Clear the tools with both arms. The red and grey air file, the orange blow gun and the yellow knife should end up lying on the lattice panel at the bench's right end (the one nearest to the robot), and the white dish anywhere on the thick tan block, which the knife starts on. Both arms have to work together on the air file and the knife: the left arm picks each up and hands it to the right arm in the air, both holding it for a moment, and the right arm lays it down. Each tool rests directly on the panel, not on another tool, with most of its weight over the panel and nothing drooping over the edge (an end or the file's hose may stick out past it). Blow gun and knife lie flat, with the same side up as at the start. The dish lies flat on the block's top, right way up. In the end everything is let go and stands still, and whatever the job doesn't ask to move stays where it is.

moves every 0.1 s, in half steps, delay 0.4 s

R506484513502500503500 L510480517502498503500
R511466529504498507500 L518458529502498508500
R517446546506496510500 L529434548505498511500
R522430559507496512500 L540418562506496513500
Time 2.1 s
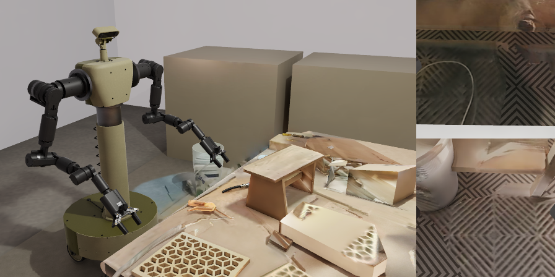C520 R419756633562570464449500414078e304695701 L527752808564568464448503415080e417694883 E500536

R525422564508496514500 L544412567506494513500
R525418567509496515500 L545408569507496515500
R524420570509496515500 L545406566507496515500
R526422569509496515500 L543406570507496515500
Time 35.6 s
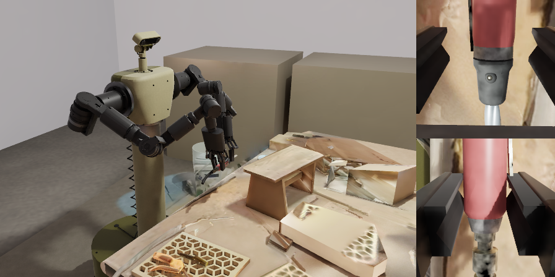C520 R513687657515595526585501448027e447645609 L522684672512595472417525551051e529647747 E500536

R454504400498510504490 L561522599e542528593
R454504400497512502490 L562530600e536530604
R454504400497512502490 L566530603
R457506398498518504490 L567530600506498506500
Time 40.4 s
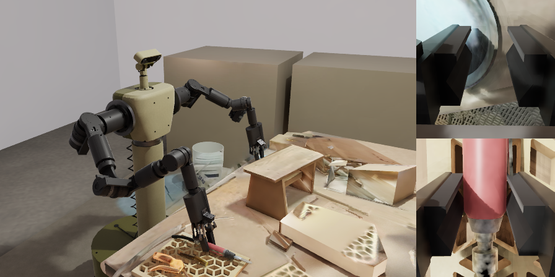C520 R503715546525595484445500416027e423669573 L572718758522596514420527447018e552654813 E500536

hold
hold
R500486500 L500484500
R500470500 L501466502
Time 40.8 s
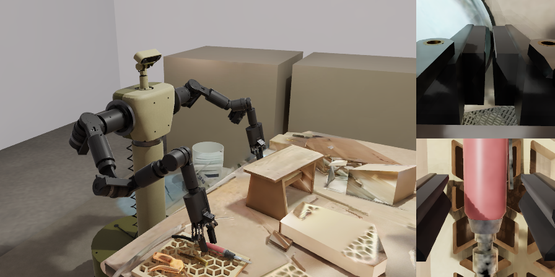C520 R503715546525595484445500416045e423669573 L573718758523596514420527446005e552656812 E500536

R499450498 L505438509
R496436498 L509414516e508476486
R488428491498498497507 L526406529500498500496e506470494
R479424484497498495507 L540404537500494500496
R472424479496498493512 L562440557500490500496
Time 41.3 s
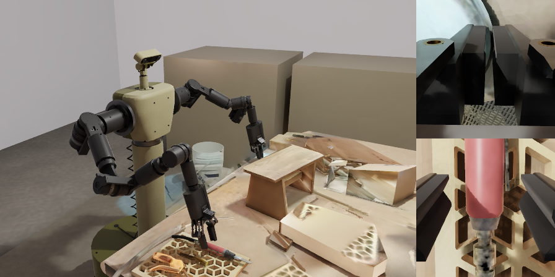C520 R503710545526595483445500416045e424667572 L573714759522596515420527447005e552654811 E500536

R468426477496498493509 L584474570499490498496
R467428475494498494513 L590494577500486500496
R468428477496498493509 L592498576500486500496e493500527
R470438480496498493511 L590500577500486500496e496504516
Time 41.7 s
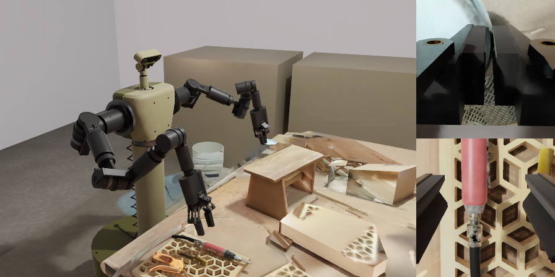C520 R501697544528595483446500416050e425660569 L577696764522596515420527446005e554647811 E500536

R476446482497498495507 L591500575499486498496
R483462487498498497507 L569518560500490500496
R489474493498500497505 L549532546500492500496
R494488497 L524538526
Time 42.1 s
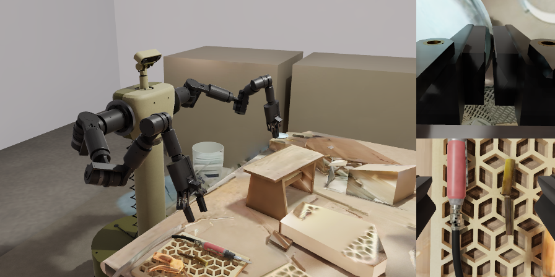C520 R493679538534592480447501415064e421653564 L599692782520596517425526439005e553642820 E500536

L507538512e495532503
L502532503e496532498
L502526503
L500514500500500500518
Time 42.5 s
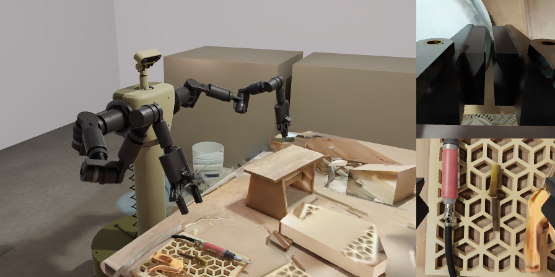C520 R490672536536591479448501415070e419650561 L612696793519596518429526434005e552641822 E500536

L500504500500500500518
L500502500500500500516
L498500501500500500505
hold
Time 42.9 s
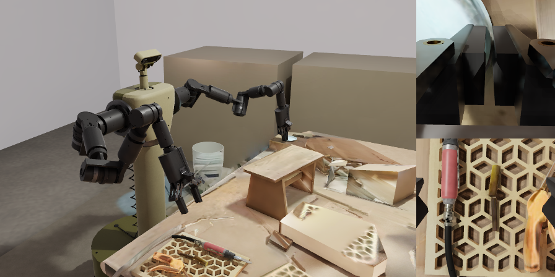C520 R490671536536591479448501415071e419649561 L613703795519596519430527433005e551646823 E500536

hold
hold
hold
hold
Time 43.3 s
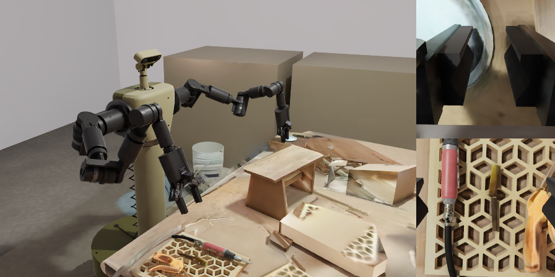C520 R490671536536591479448501415071e419649561 L613703795520596519430527434021e551646823 E500536

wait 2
L500482500
L500462500
L491436500486502496513
L482420501477504492513
L476422502474504492523
L475428501470506492516e479500547
L481448504478504494516e483506531
L488466503486502496508
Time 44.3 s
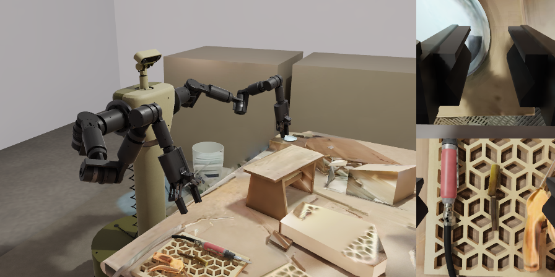C520 R489671536536591479448501415071e419649561 L611694794521597512429524433027e550644826 E500536

L494484501494502497505
hold
hold
hold
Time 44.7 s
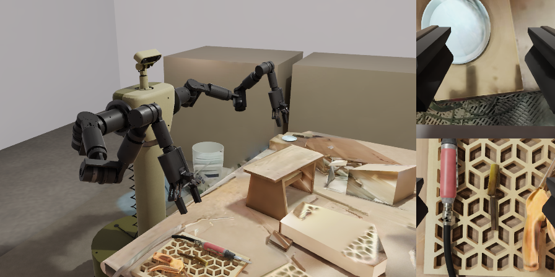C520 R489671536536591479448501415071e419649561 L607679795527596494429516432048e547642834 E500536

hold
hold
hold
hold
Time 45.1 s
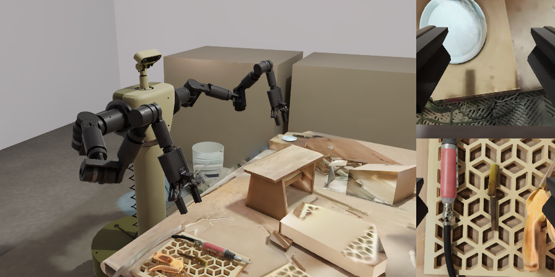C520 R489671536536591479448501415071e419649561 L607678795527596492428515432050e546642836 E500536

hold
hold
hold
hold
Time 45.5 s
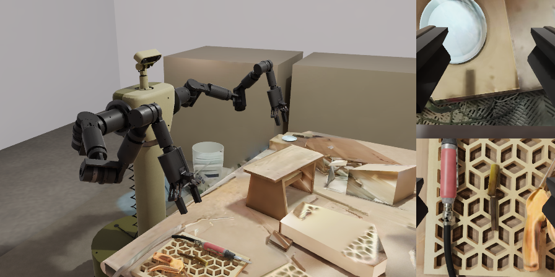C520 R489671536536591479448501415071e419649561 L607678795527596492428515432050e546642836 E500536

hold
hold
hold
hold
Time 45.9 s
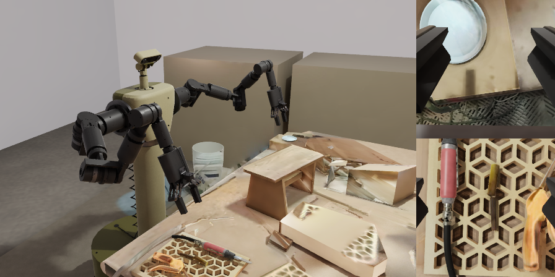C520 R489671536536591479448501415071e419649561 L607678795527596492428515432050e546642836 E500536

done
